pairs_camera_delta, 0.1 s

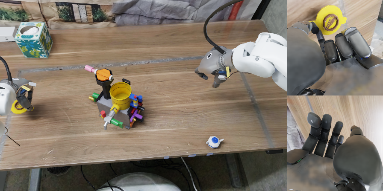R 232 -49 829, -4 65 76, -48 -68 56, 30, tips -72 143 235, -73 184 233, -92 134 186, -105 129 163, -107 127 139. L -427 38 897, -28 68 68, -41 -72 55, 13, tips -68 149 217, -67 174 217, -36 153 135, -15 153 131, 1 157 123. Camera 876, 0 -55 -84

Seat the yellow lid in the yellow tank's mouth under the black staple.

R: position x=+0 y=+0 z=+0 rotation rx=+0.0 ry=+0.1 rz=+0.0 grip=+2 thumb thumb_x=+0 thumb_y=+0 thumb_z=+0 index index_x=+0 index_y=-1 index_z=+0 ring ring_x=+0 ring_y=+0 ring_z=+0 | L: position x=+19 y=+3 z=-32 rotation rx=+0.9 ry=+3.3 rz=+6.1 grip=-13 thumb thumb_x=+0 thumb_y=+0 thumb_z=+0 index index_x=+0 index_y=+0 index_z=+0 middle middle_x=+0 middle_y=+0 middle_z=+0 little little_x=+0 little_y=+0 little_z=+0
